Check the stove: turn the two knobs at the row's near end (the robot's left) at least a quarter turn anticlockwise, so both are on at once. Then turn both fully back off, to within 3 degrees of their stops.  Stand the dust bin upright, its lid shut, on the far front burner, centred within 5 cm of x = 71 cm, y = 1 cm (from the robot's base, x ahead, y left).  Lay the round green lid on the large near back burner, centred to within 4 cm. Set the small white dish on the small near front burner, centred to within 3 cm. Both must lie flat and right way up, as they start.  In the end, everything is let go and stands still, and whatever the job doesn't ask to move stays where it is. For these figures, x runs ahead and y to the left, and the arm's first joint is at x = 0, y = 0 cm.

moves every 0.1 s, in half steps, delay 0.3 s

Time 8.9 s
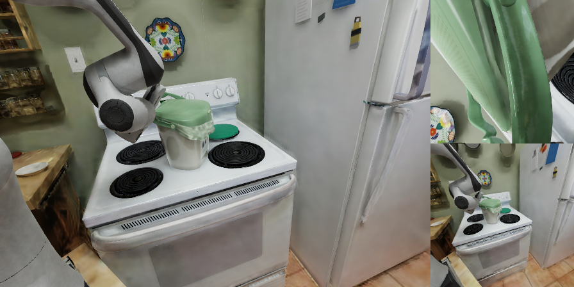C525 R441544428492528596438573473048e411438318

R544428517464522534500
R547428524467524532500
R551430527468526529500
R554432532472526524500
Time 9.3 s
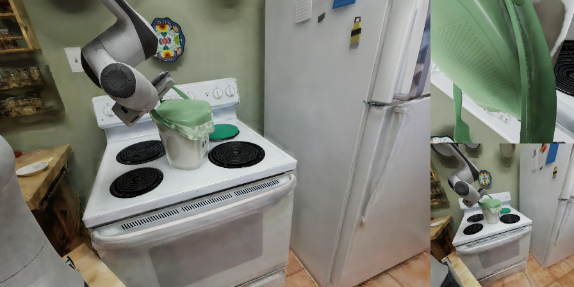C525 R445538429492543590422553467049e409437314

R556436536472526520500
R559442541477526517500
R559446545478526514500
R558454552480526513500
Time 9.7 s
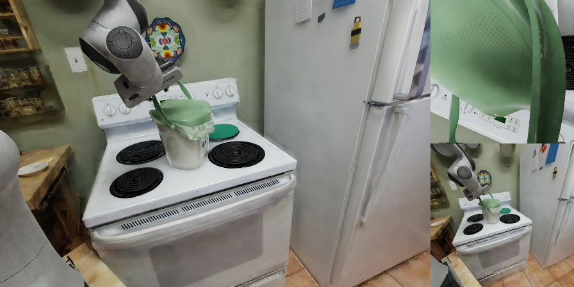C525 R449531432492556583412534468049e409437313

R559460559482526512500
R558462564485526510500
R559464566489524508500
R557466567491524505500
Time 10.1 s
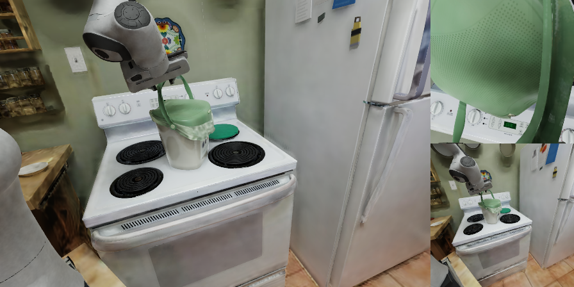C525 R454525436493565576406521473049e409437315

R557468567493524504500
R554468569495524503500
R550466571497522504500
R549466573499522503500
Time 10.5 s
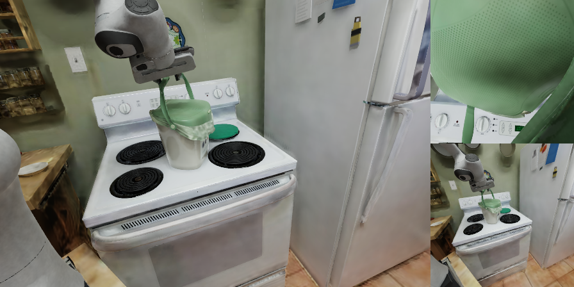C525 R458523444495570571403513480049e412438320

R549464573499522503500
R543466558500518500500
R536468542503514496500
R531468527504510495460
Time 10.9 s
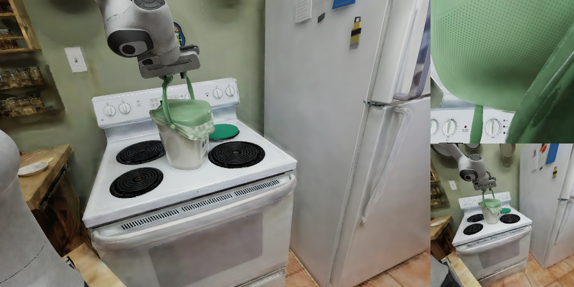C525 R462522451496572569401507487049e414439326

R526468518503508494460
R525466516503508494465
R522466515503508494479
R522466515504508495480
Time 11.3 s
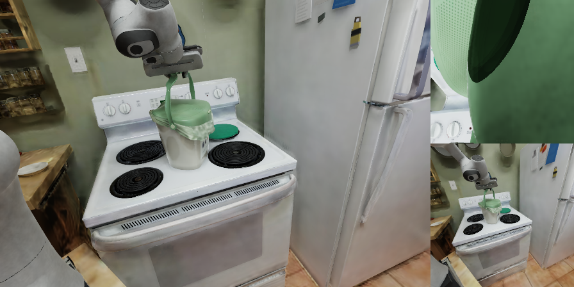C525 R464522456497573568401505491029e416441330

R522466515504508495480
R521436514504508495490
R521408514504508495490
R521380514506506494490
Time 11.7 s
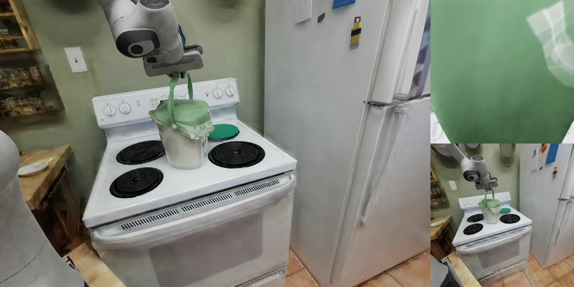C525 R464522456498573568401505491021e416441331

R521352514508506493490
R523362508511506494490
R522382502511508494490
R520408498509506495490
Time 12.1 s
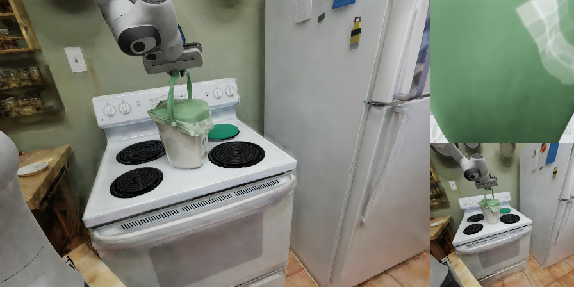C525 R464520457498575566401505491021e416440330

R518426499508506493490
R516434500506506494490
R517434502508508493490
R519434501508508493490
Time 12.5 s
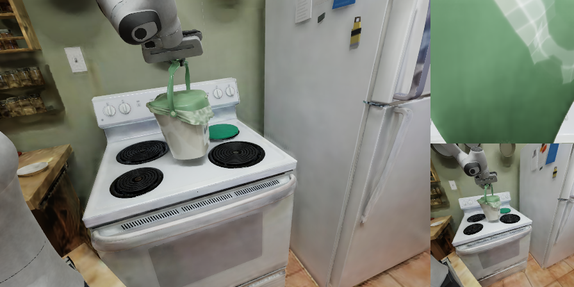C525 R465512457498574567401505491020e415440327

R519432501508508493490
R519432501508508493490
R519432501508508493490
R519432501508508493490
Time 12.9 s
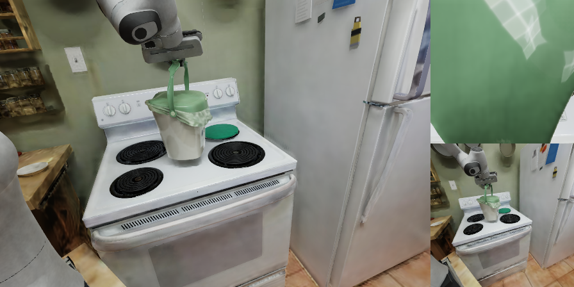C525 R464512457497574567401505491020e415440327

R519432501508508493490
R516438500508506493490
R512446500507506496490
R510452501507506496490
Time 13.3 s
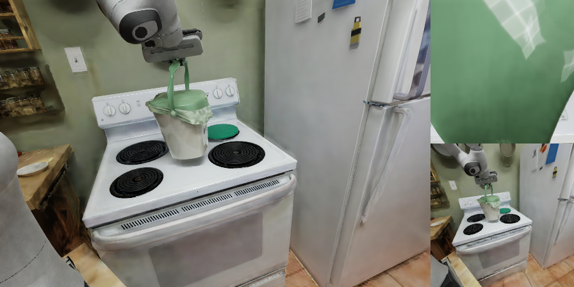C525 R465511457498574567401505491020e415440327

R510454501507506496490
R510454501507506496490
R510454501507506496490
R510454501507506496490
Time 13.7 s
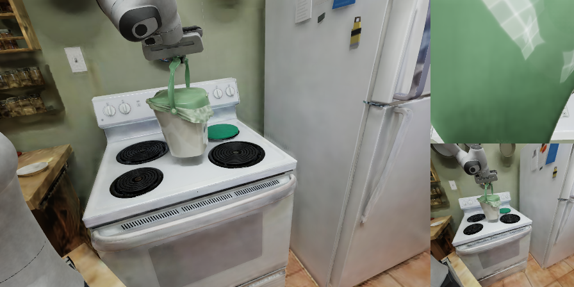C525 R465510457499574567401506492020e415439326

R514454501507504496490
R517456502504504495490
R525468500
R532480501
R546488500
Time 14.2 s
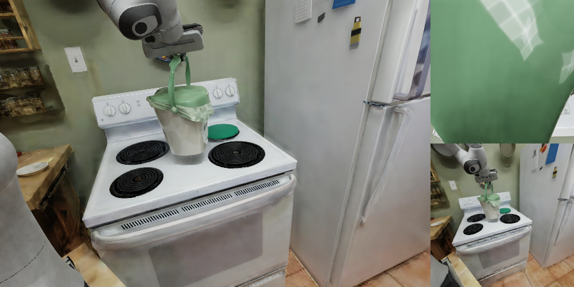C525 R466507457500573569400507493020e415439326

R559490500502498499490
R578492501
R591494505501494497490
R602498508502492499490
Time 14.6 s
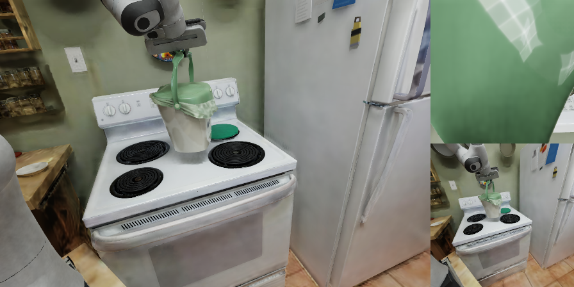C525 R470505456501572569400507495020e415439325

R608500514504492498490
R592500518504492500490
R591500521504494500490
R591502521504492500490
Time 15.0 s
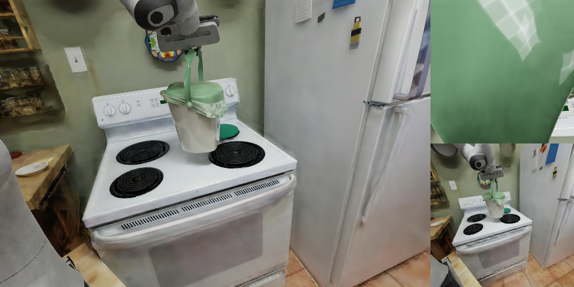C525 R482504453501573568400507494020e418440326

R580500520506494499490
R586504519506492499490
R589510517506494499490
R587516516507492501490
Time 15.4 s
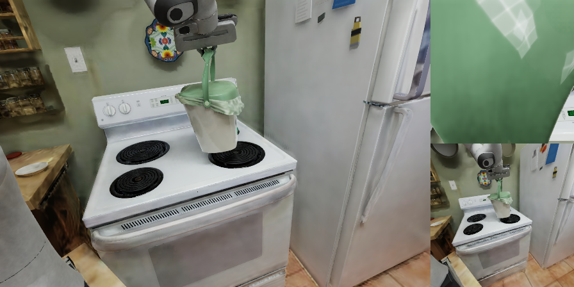C525 R495505452500574567401508492020e423442330

R585522517507494501490
R574524519506494499490
R563524520506494499490
R546518521506494499490
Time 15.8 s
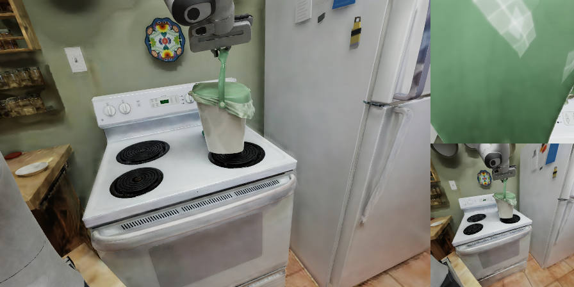C525 R507506451499574568401508491020e428444334

R532512521507494501490
R520516521507496501490
R512522518507496501490
R510528518506496499490
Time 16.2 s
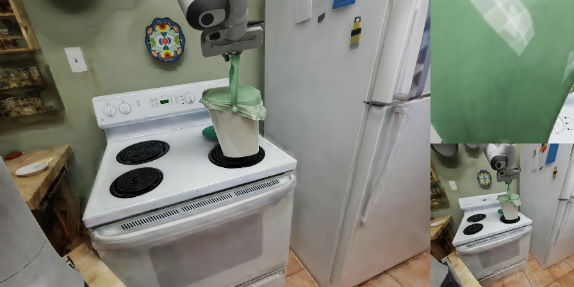C525 R515511451499574567401508490020e432447338

R509528516506496499490
R509526516506496499490
R508518514506498499490
R509516513508498498490
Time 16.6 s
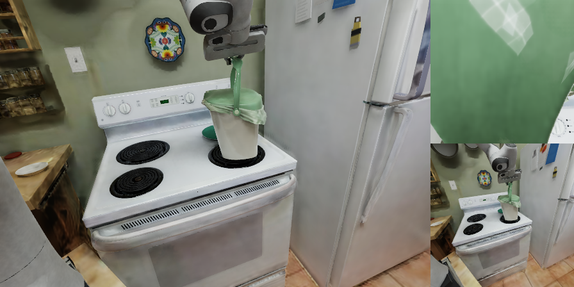C525 R516514452498574567401507489020e434448339

R509514513507498496490
R508516511507500496490
R508520511505500497490
R506516511506500499490
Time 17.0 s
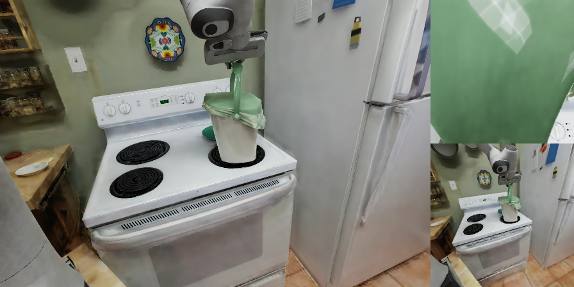C525 R516517452496574567401506488020e435449341

R504512511506498499490
R504510511506498499490
R503506510505498497490
R503504510505498497490
